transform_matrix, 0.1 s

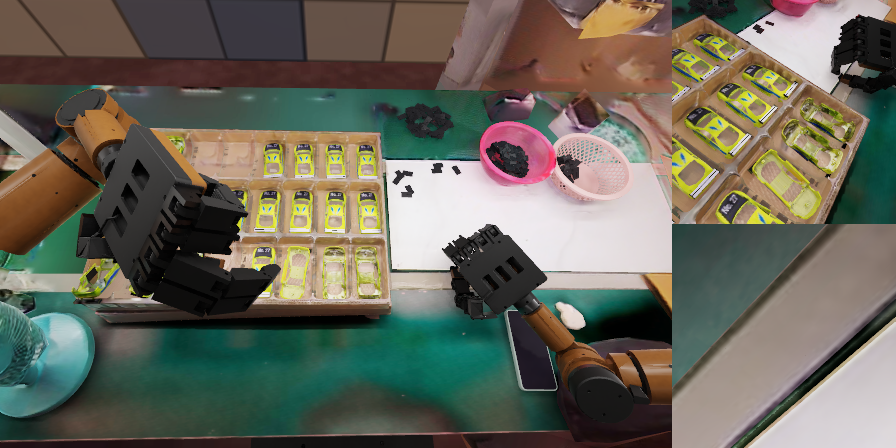R 417 -282 11, 32 0 -95, -95 -3 -32, 18, tips -97 -83 139, -85 -97 139, -59 -112 140, -37 -90 43, -19 -109 34. L 305 167 357, 1 -49 -87, -26 -84 47, 67, tips -95 70 152, -115 139 154, -91 159 152, -37 90 43, -19 109 34. Camera 180 44 776, 41 -4 -91, -3 -100 3
right matrix: 0.027 -0.947 0.321 0.417 -1.000 -0.029 -0.001 -0.282 0.010 -0.321 -0.947 0.011; gripper: 0.018; thumb: -0.097 -0.083 0.139; index: -0.085 -0.097 0.139; middle: -0.059 -0.112 0.140; ring: -0.037 -0.090 0.043; little: -0.019 -0.109 0.034
left matrix: 0.966 -0.260 0.007 0.305 -0.223 -0.841 -0.492 0.167 0.134 0.474 -0.870 0.357; gripper: 0.067; thumb: -0.095 0.070 0.152; index: -0.115 0.139 0.154; middle: -0.091 0.159 0.152; ring: -0.037 0.090 0.043; little: -0.019 0.109 0.034

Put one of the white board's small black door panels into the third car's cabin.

right matrix: 0.028 -0.947 0.319 0.416 -1.000 -0.029 0.000 -0.282 0.010 -0.319 -0.948 0.011; gripper: 0.012; thumb: -0.097 -0.083 0.140; index: -0.085 -0.097 0.138; middle: -0.056 -0.107 0.137; little: -0.019 -0.109 0.035
left matrix: 0.966 -0.259 0.006 0.305 -0.223 -0.842 -0.492 0.167 0.133 0.474 -0.871 0.356; gripper: 0.066; thumb: -0.095 0.071 0.152; index: -0.115 0.140 0.154; ring: -0.037 0.091 0.043
